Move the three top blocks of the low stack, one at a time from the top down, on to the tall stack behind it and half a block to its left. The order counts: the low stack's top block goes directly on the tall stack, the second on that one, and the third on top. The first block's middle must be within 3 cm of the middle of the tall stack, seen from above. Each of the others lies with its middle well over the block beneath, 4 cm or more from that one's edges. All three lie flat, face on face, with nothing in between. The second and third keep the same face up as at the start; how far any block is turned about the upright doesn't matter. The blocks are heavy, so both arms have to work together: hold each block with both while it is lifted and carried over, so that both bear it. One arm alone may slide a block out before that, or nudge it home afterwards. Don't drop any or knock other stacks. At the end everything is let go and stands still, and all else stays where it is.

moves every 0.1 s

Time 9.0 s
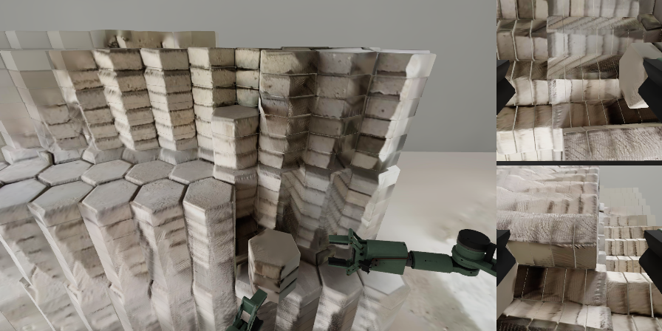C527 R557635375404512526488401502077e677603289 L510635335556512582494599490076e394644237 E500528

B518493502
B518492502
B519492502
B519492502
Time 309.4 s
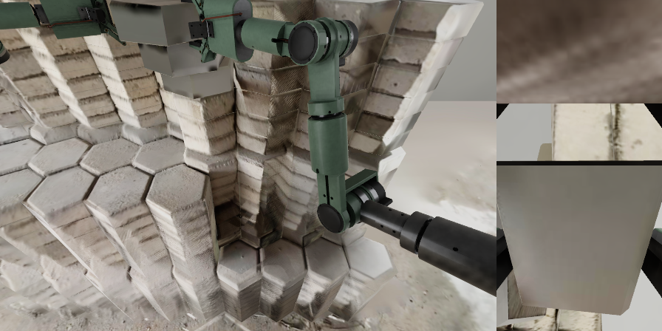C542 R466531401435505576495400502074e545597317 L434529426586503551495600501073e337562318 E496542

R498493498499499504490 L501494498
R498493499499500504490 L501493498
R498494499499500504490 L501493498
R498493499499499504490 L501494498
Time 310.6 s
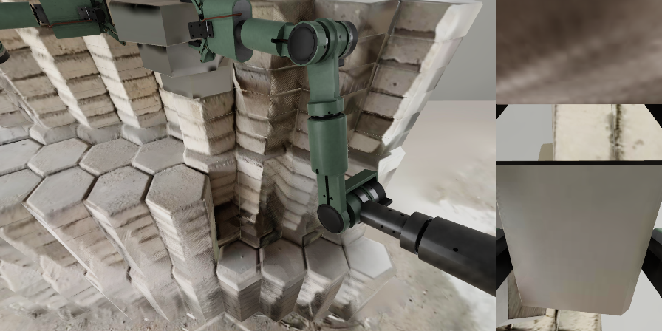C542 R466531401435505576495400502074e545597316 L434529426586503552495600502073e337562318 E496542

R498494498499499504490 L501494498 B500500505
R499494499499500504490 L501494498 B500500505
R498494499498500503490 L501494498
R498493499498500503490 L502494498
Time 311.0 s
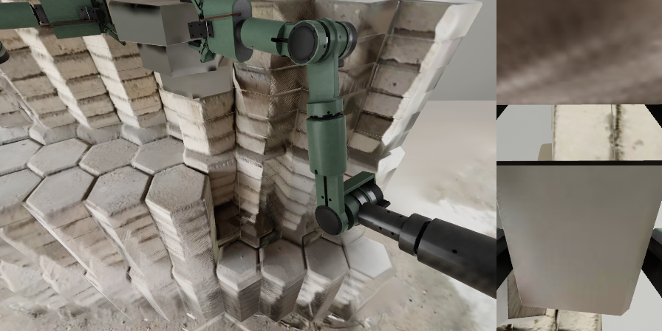C542 R466531401435505576495400503074e544597316 L434529426586503552495600501073e337562318 E496542

R498494498499499504490e506499506 L502494498
R498495498499499504490e511500511 L501493497
R498494499499500504490 L501493497
R499494499499500504490 L501494498
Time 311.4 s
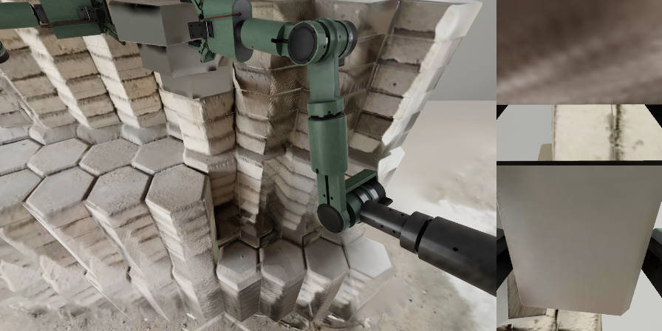C542 R466531401435505576495400502074e545597317 L434529426586503552495600502073e337562318 E496542

R499493499499499504490 L501494498
R498494499499499504490 L502494497
R498494499499500503490 L501494498
R498493499499500504490 L501494498
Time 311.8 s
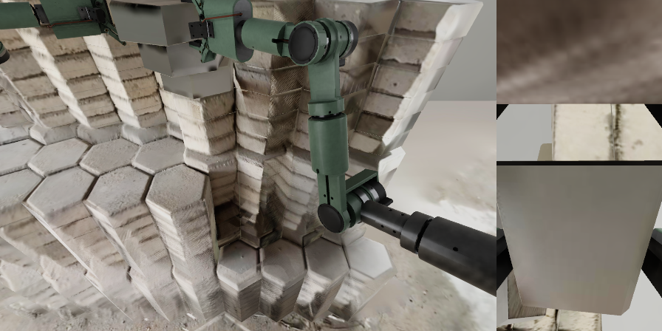C542 R466531401435505576495400502074e545597317 L434529426586503552495600501073e337562318 E496542

R498494499498499504490 L501494498
R498493499499499504490 L501494498
R498494499499500503490 L501494498
R498493499499500504490 L501494498
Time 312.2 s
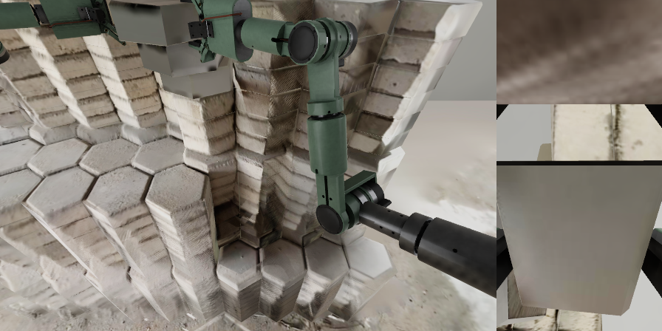C542 R466531401435505576495400503074e544597316 L434529426586503552495600501073e337562318 E496542

R498494498499499504490e504499504 L501494498
R499493498499499504490e505498505 L501494498
R499494499499500504490 L502494498
R498494499499500503490 L501494498
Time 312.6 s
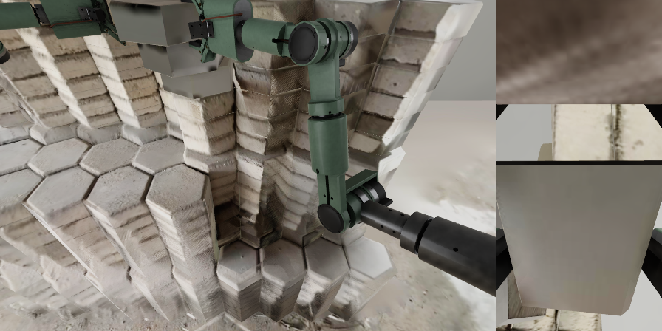C542 R466531401435505576495400502074e545597316 L434529426586503552496600501073e337562318 E496542

R498493499499500504490 L501494497
R497495499498499503490 L501494498
R497493499499499504490 L501493498
R497495499499500504490e506499506 L501493498
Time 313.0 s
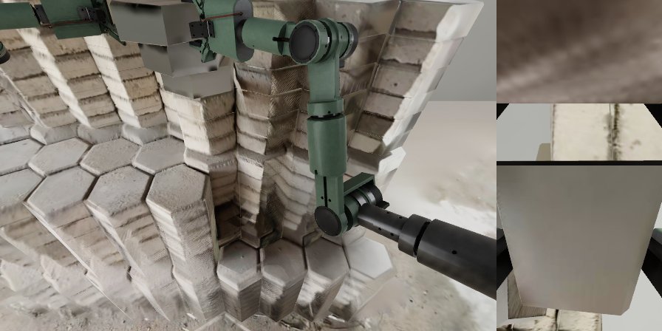C542 R466531401435505576495400503074e544597315 L434529426586503551496600501073e337562318 E496542

R498492499499500504490e507498508 L501494498
R498494499499499503490 L501494498
R497494499499499503490 L501494498
R498494499499499504490 L501494498
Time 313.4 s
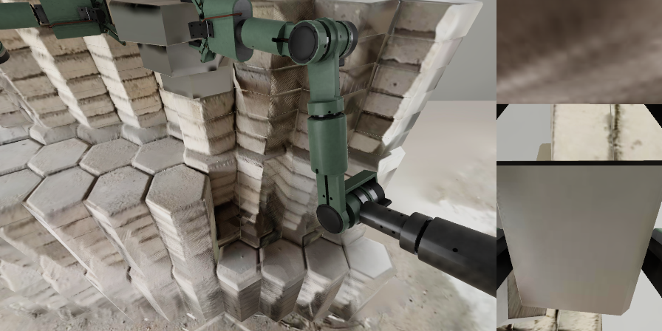C542 R466531401435505576495400503074e545597316 L434529426586503552496600501073e337562318 E496542

R498494498499500504490 L501493498 B500500505
R498494499499500503490 L501494498 B500500506
R498495499498499503490e503498504 L501494498 B500500506
R499495498498499504490 L502494497
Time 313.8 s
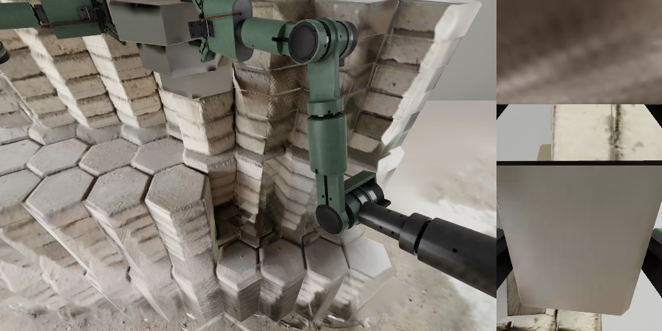C542 R466530401435505576495400503074e544597316 L434529426586503552496600501073e337562318 E496542

R498495498499500504490e504499504 L501494497
R498494499499500503490e505499505 L501493498
R498494499499499503490 L501494498
R497495498499499504490e503499503 L501494498
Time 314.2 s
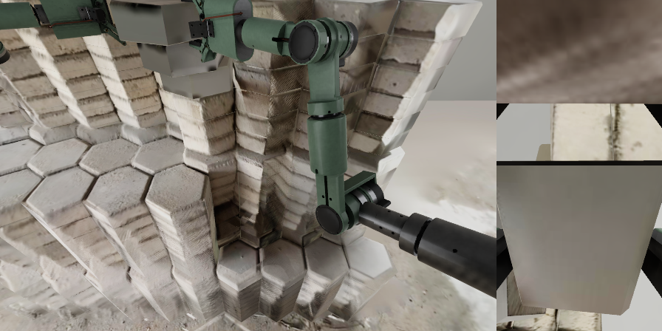C542 R466530401435505576495400502074e544597316 L434529426586503552496600501073e337562318 E496542

R498494498499500504490e504499505 L502494498
R498493499499500503490 L501494498
R498494499499499503490 L501493498
R497495498498499504490e503498503 L501494498
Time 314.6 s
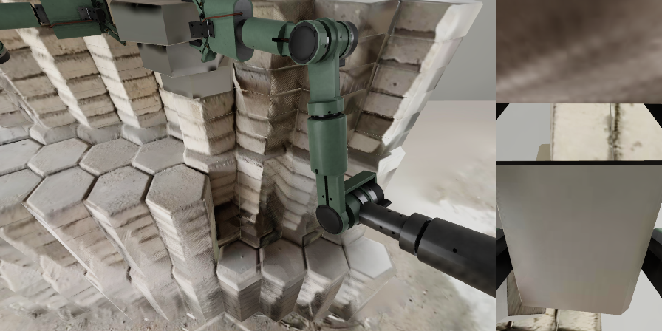C542 R467530401435505576495400502074e544597316 L434529426586503551496600500073e337562318 E496542

R497494498499499504490 L501494498
R498495499499499503490 L501494498
R498493499499500504490 L501493498
R497494498498500504490 L501494498
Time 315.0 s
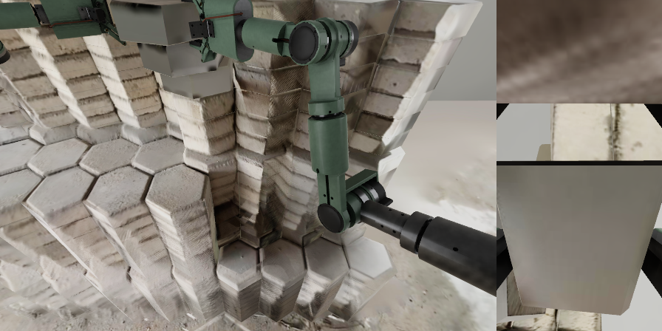C542 R467530401435505576495400502074e545597317 L434529426586503551496600501073e337562318 E496542

R498494499499499504490 L501494498
R498495499499499503490e504499504 L501493498
R498493499499500504490e503498504 L501493498
R498495499498500504490 L500494498
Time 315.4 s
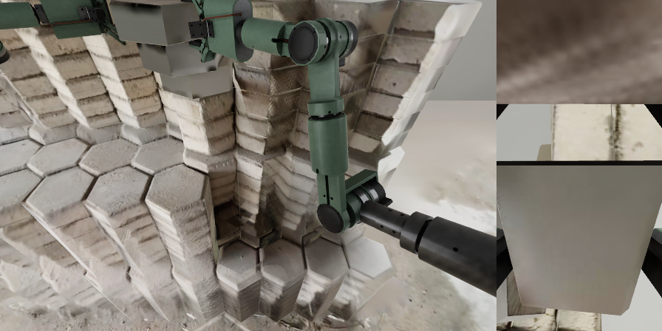C542 R466530401435505576495400502074e545597316 L434529426586503552496600501073e337562318 E496542

R498494498499499503490 L501494498
R498495498499499503490 L501494498 B500500507
R498495499498499503490 L501494497 B500500507
R498495498498499503490 L502494498
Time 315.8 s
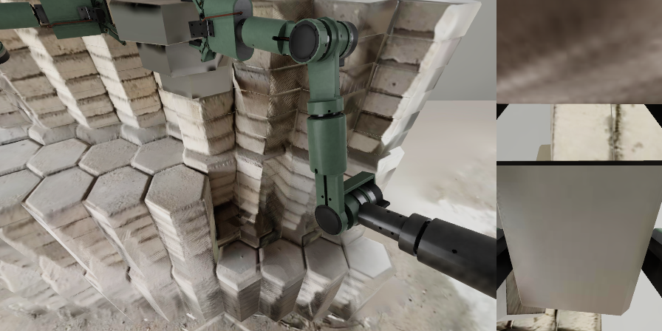C542 R466530401435505576495400503074e544597316 L434529426586503552496600500073e337562318 E496542

R497495498499500504490e506500506 L502494498
R498495499499500504490e509500509 L501494497
R498494498499499503490 L501494498
R498494498499499504490 L501494498
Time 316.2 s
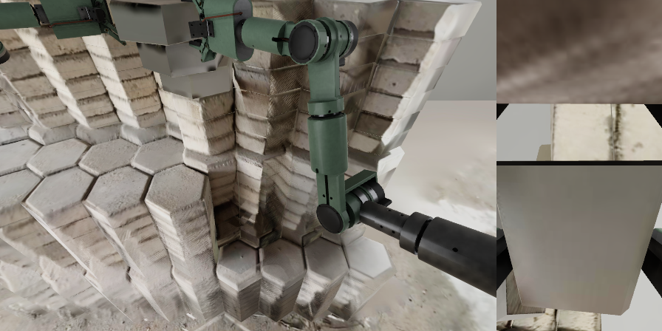C542 R466530401435505576495400502074e545597316 L434529426586503552496600501073e337562318 E496542

R498495498499500504490 L501494498
R498494499499500504490e503498504 L501494498
R498494499498499504490e504497505 L501494498
R498494499498499503490 L501494498
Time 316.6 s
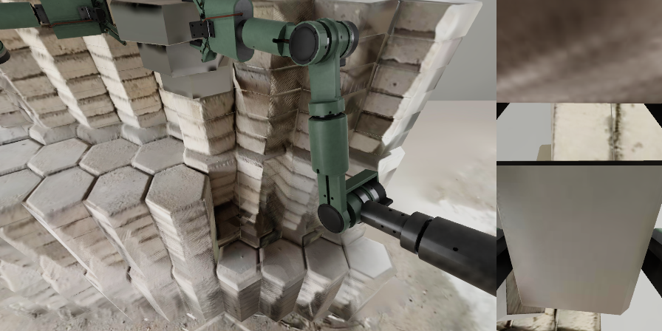C542 R467530401435505576495400502075e545598317 L434529426586503551496600500073e337562318 E496542

R497495499498499503490 L501494498
R496495498499499504490e504499505 L501494498
R496495499499500504490e506499507 L501494498
R497494499499500504490 L501494498
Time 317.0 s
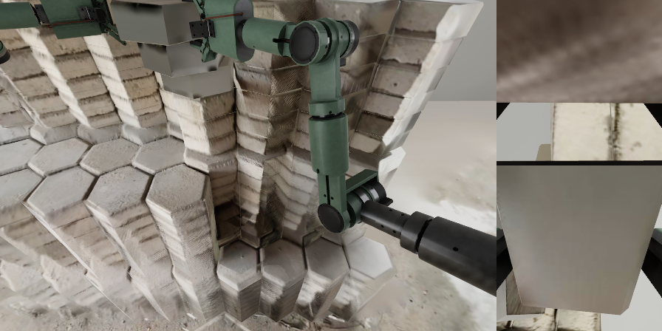C542 R467530401435505576495400502075e545597317 L434529426586503551496600500073e337562318 E496542

R497494499498499504490 L500494498
R497494499498499504490 L501494498
R497495498499499503490 L501494498
R498494498499500503490 L501494498 B500500505
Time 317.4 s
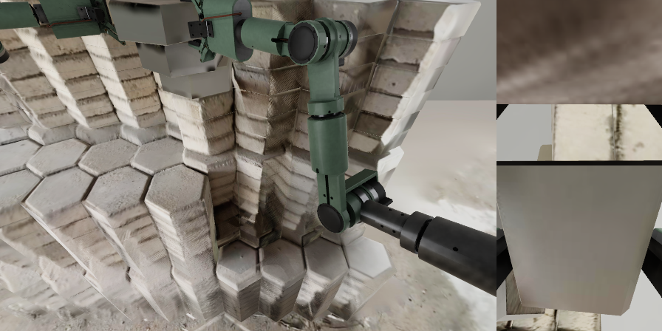C542 R466530401435505576495400502075e545597317 L434528426586503552496600501073e337562318 E496542

R499495499498500503490 L501494498 B500500507
R498496498498499504490e503499503 L501494498 B500500507
R498496498498499504490e507500507 L502494498
R498496499498499503490 L501494498
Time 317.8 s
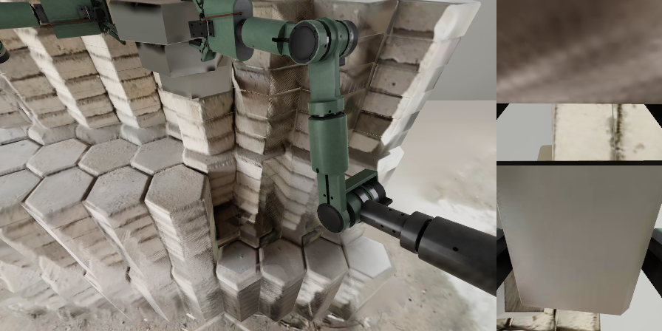C542 R466530401435505576495400502075e545597317 L434528426586503552496600501073e337562318 E496542

R498496499498500503490 L501494498
R498495498499500504490e503499503 L501494498
R498495498499499504490e506499506 L501494498
R498495498498499503490 L502494498
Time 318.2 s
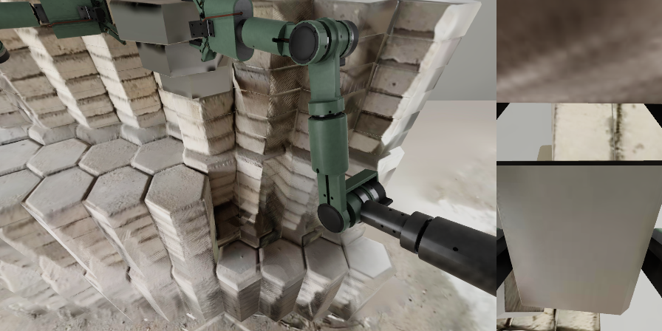C542 R467530401435504576495400502075e545597317 L434528426586503551496600500073e337562318 E496542

R497495499498499503490 L501494498
R497496498498499504490e505499505 L500495498
R497496498499500504490e507499507 L501494498
R497496499499500503490 L501494498
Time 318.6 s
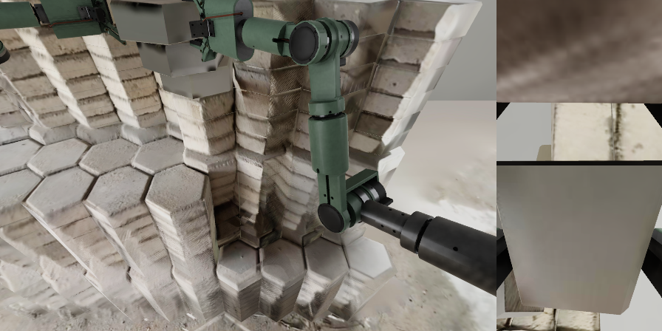C542 R467530401435504576495400502075e545597317 L434528426586503551496600500073e337562318 E496542

R497495499498499503490 L501494498
R497495498498499504490 L501494498
R497495498498499504490e503499503 L501494498
R497495498498499503490e505498505 L501494498
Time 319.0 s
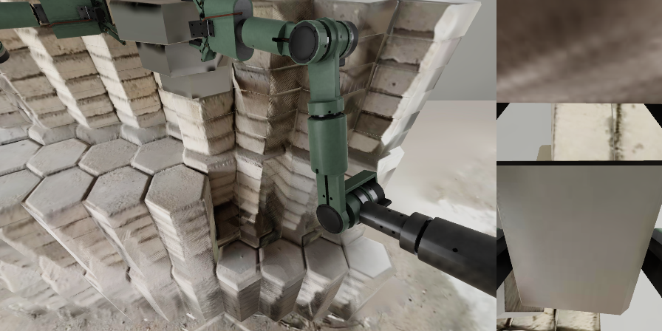C542 R466530401435505576495400502075e545597316 L434528426586503551496600500073e337562318 E496542

R497496498498499503490 L501494498
R497496498499500504490e506500506 L501494498
R498496499499500504490e508500508 L501494498 B500500505
R499495499498499503490 L501494498 B500500506
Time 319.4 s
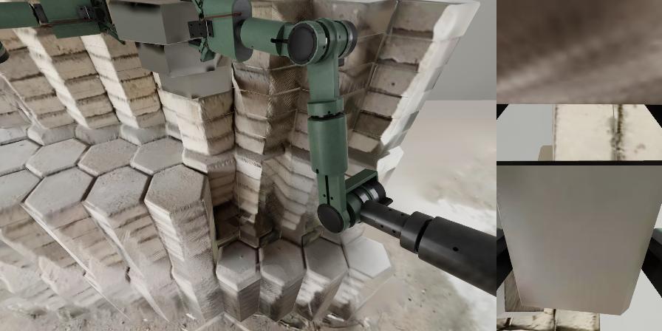C542 R466530401435504576495400502075e545597317 L434528426586503552496600501073e337562318 E496542

R498495498498499503490 L501494498 B500500506
R498496498498499504490e504499504 L501495498 B500500506
R499496499499500503490e506499506 L502495498 B500500505
R498496498498500503490 L502494498
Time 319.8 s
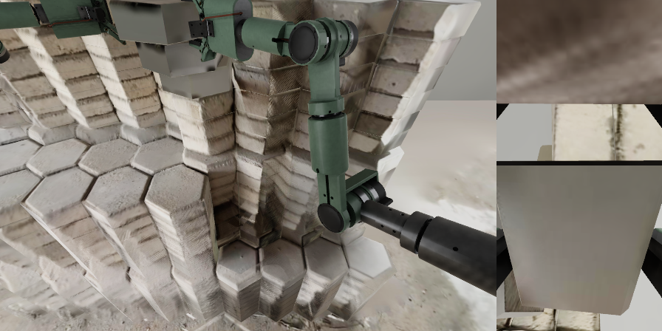C542 R466530401435504576495400502075e545597317 L434528426586503552496600501073e337562318 E496542

R498495498498499504490 L501494498
R497496498498499504490e504499504 L501494498
R497496498498499503490e504498505 L501494498
R498495499499499503490 L501494498
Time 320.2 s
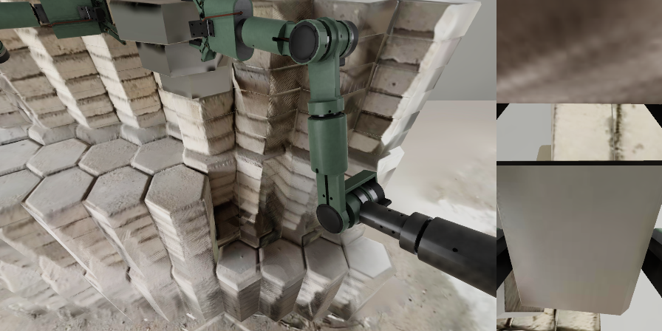C542 R466530401435505576495400502075e545597316 L434528426586503551496600500073e337562318 E496542

R497495498499500504490e503499503 L501494498
R498495498498500504490e503499504 L501494497
R498495499498499503490 L501494498
R498496498498499503490 L501495498
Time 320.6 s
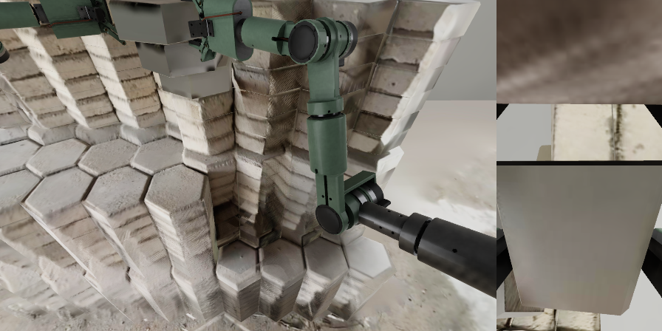C542 R466530401435505576495400502075e544597316 L434528426586503552496600500073e337562318 E496542

R498496498498500504490e505499505 L501494498
R498496498499500504490e507499506 L501494498
R498495499499499503490 L501494497
R498495499498499503490 L501494498
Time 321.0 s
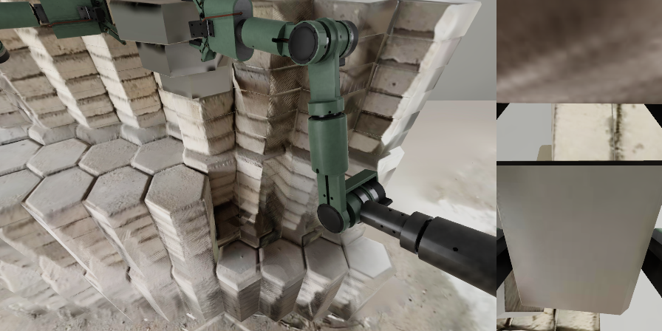C542 R466530401435504576495400502075e545597317 L434528426586503551496600500073e337562318 E496542

R497496498498499503490 L501495498
R497496498498499504490e503499503 L501495498
R498496498498499504490e504499504 L501494498
R498495498498500503490 L501494498
